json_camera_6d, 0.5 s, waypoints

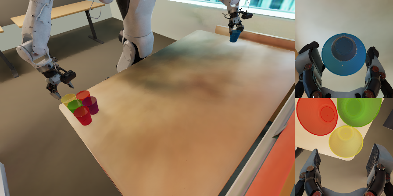R -433 -25 832, 32 77 55, -45 63 -63, 90. L 707 -523 1251, 25 94 24, -92 31 -23, 81. Camera 616, -8 -74 -67
{"right": {"position": [-0.433, -0.025, 0.832], "rotation": [0.831, 0.043, -0.555, -0.452, 0.633, -0.629], "gripper": 0.090}, "left": {"position": [0.707, -0.523, 1.251], "rotation": [0.288, 0.160, -0.944, -0.924, 0.306, -0.230], "gripper": 0.081}}

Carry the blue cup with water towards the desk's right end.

{"right": {"position": [-0.392, -0.083, 0.783], "rotation": [0.734, 0.116, -0.670, -0.606, 0.559, -0.567], "gripper": 0.091}, "left": {"position": [0.704, -0.560, 1.215], "rotation": [0.285, 0.150, -0.947, -0.923, 0.307, -0.230], "gripper": 0.074}}
